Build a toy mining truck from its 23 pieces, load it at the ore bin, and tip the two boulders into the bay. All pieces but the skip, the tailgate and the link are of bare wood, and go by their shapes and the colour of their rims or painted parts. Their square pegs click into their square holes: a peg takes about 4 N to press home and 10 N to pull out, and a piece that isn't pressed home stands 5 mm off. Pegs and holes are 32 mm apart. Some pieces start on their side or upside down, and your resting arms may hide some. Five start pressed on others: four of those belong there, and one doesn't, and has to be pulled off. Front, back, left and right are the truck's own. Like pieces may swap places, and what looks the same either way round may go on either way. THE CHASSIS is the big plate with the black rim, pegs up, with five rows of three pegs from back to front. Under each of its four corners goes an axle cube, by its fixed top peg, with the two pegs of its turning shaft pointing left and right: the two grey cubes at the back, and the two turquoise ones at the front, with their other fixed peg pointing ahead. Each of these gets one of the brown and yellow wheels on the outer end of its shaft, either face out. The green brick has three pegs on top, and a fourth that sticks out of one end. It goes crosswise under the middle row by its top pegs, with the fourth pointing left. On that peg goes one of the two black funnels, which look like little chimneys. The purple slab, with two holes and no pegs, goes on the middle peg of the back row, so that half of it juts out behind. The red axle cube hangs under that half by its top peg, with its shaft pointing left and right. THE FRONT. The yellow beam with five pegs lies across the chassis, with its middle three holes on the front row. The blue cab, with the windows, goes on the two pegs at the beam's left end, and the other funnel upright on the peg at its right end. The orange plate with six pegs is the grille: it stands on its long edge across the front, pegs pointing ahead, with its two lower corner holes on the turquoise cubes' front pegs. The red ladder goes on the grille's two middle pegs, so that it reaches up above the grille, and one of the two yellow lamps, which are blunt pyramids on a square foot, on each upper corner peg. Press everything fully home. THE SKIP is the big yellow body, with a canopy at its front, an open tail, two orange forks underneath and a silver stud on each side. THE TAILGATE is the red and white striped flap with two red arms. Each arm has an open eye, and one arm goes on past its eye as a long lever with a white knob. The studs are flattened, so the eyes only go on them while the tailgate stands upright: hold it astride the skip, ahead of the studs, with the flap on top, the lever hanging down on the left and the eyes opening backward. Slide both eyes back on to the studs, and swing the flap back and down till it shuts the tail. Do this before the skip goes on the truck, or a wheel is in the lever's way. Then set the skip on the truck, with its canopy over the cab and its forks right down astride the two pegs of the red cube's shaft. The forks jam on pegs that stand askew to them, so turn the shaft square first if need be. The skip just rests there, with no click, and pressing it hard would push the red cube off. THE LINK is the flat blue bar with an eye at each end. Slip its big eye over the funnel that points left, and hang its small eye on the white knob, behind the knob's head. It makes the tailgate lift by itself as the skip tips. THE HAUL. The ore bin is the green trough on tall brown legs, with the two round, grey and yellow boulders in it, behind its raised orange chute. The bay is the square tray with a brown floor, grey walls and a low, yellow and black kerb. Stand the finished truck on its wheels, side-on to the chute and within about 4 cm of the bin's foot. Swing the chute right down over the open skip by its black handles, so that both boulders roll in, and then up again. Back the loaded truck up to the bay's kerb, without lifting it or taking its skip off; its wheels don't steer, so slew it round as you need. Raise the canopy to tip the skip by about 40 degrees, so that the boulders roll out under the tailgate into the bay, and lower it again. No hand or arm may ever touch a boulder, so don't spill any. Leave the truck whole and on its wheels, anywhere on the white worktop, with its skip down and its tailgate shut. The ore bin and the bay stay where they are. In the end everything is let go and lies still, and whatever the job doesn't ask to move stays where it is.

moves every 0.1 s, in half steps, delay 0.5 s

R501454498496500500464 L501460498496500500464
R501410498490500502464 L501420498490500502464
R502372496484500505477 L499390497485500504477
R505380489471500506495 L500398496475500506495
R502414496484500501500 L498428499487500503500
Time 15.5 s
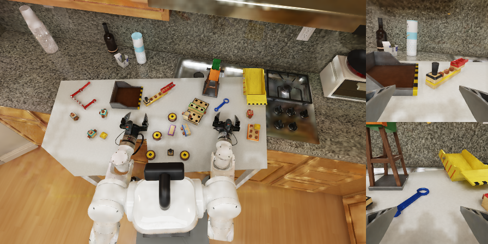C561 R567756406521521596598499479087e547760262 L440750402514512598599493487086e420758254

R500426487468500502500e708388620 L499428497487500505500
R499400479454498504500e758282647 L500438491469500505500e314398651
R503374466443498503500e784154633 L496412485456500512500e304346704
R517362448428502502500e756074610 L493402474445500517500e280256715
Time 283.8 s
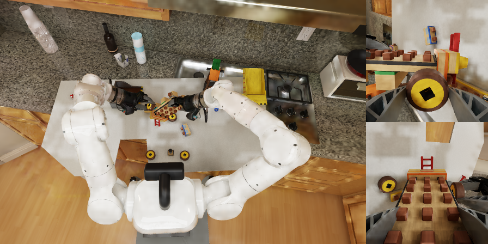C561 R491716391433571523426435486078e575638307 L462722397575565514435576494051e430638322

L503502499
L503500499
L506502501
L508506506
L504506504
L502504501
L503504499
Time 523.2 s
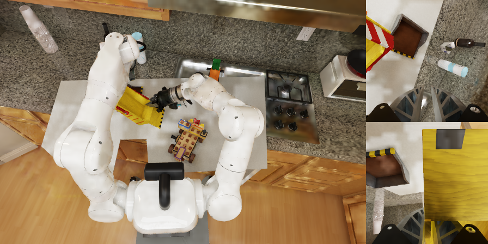C561 R456716395417556503490491401005e546639328 L441672415483580557464441572010e439625297

R521512470516474486496e477488489 L468538462487490476500
R521510475512476488496 L469556473487490476500
R522510478510478489496 L469564476488490479500
R523510480511478487496 L474564476488490479540
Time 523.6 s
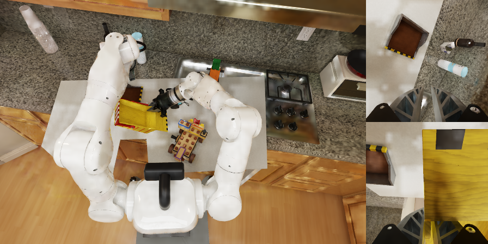C561 R458718386423563493514505401005e543638327 L441673415484581557464442573010e438625297

R528510480511478487496 L477568471485490477540
R527510482510480489496 L479560474486490478537
R531512482509480487496 L485562472486490478517
R534512481510476485496 L487568467487490476506
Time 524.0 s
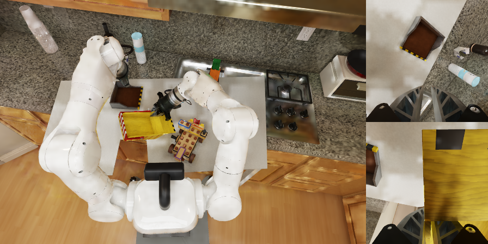C561 R462720380431571485534513407005e540636325 L435680408494587550451454574010e431624295

R531508486509480487496 L488560470488490479500
R535508488509480487496 L494558468486490478500
R543512485511476483496 L499558466486488475500
R537510489509480487496 L495554469488490479500
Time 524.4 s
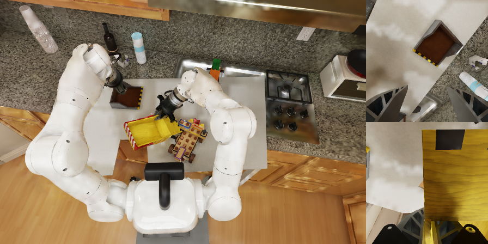C561 R467723376440577480549516414005e538635324 L430692403504591542439469573056e422626294

R538506492507480486496 L502554465488490479500
R549508491507476481496 L508558461486488475500e467514495
R538506494507482486496 L505548467487490480500
R544504497507482486496 L508546466488490479500
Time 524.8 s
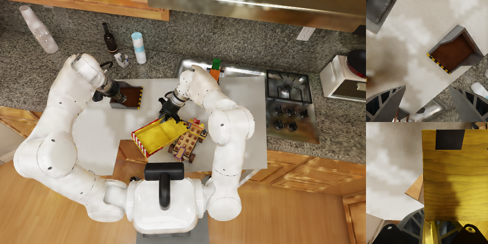C561 R474725373452584477564515424005e536635323 L429703397517592535430486570059e414628294

R555506496508476479496 L515552461486488473500
R543504499506482483496 L510542467487490480500
R544498502508482484496 L517538466488490479500
R561498503508476479496e511496496 L524544461486488473500
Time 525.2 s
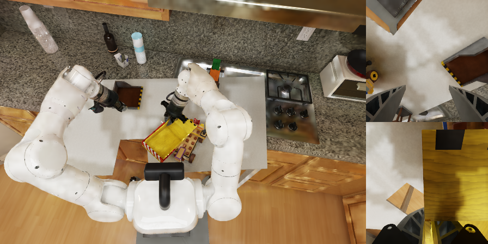C561 R482727370465590474576511436005e534634322 L429714390529591528424504565059e407631293

R546498502506484483496e518500500 L515540465487490480500
R513500500502494496496 L521534466487490480500
L531538460485486472500
R502502496 L521532466487492480500
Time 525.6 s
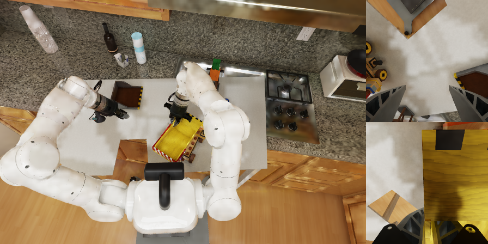C561 R491728370479594475585505448005e532633321 L432722383541588523422521558059e401634292

R501502498 L524526465487492480500
Re514504507 L536530460485486472500
Re519504507 L525528468487490480500
L528522467486492482500
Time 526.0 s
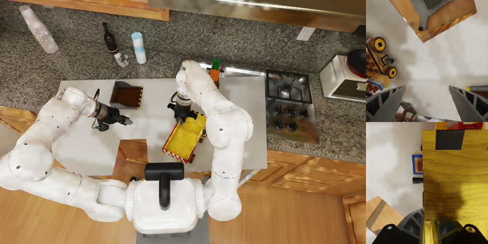C561 R498727371489597477590500456005e534633320 L436730376553582520422539549059e396638290

L540522460484488474500
L549526446479484470500
L551522447477484469500
L553514450477486469500
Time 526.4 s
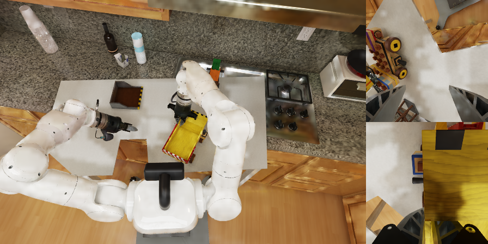C561 R498728371489597477590500456005e536633321 L441735370564575517426554540059e391641289

L553512450477486469500
L533510469486492482500
Re513504506 L529506472487494485500
Re513504504 L532500476487492480500
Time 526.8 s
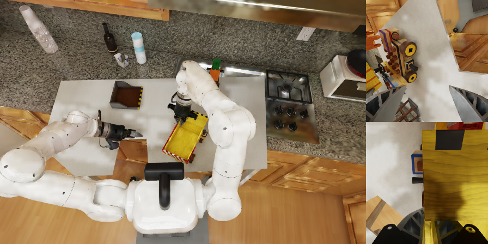C561 R498728370489597476590500456005e536633321 L450739361576564515435572525059e387645288

L536502468486492480500
L522502482490494488500
L518500486491496491500
L518498486491496491500
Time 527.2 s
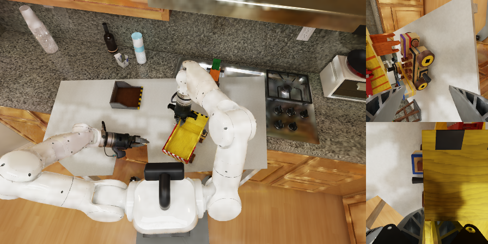C561 R498728370489597476590500456005e537633321 L458741353584552514447584511059e384649288

L519498485492496489500
L515500487494496490500
L512500488495496493500
L512498490495496493500
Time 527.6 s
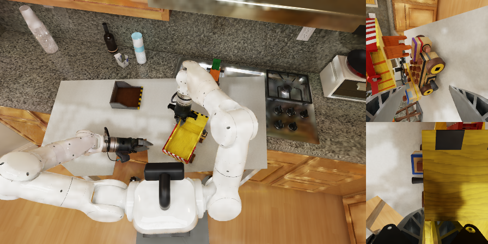C561 R498728370489597476590500456005e538634322 L464741349589544514456590502059e382651288

L513498491493496492500
L512498493495498493500
L508500493
L504500497
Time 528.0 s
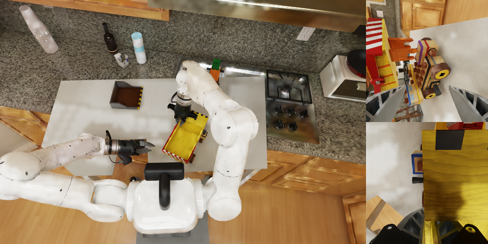C561 R498728370489597476590500456005e538634322 L467740347591539515461592497059e381652288

hold
hold
R497506501
R497512501
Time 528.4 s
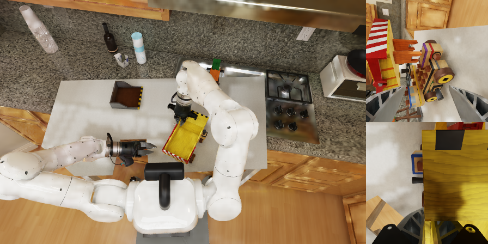C561 R498728370489597476590500456005e538634322 L469740345592536515465593493059e380653288

R496510500
R498504499
hold
hold
hold
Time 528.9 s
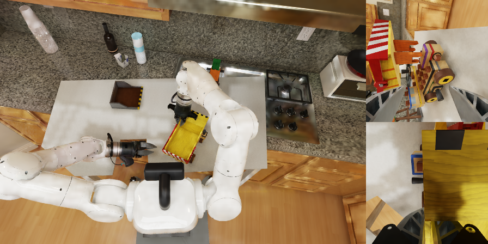C561 R498728370489597476590500456005e538634322 L469740345592536515465593493059e380653288

R499504502
R499506502
R499512502
R502516501
R501518498
R501518498
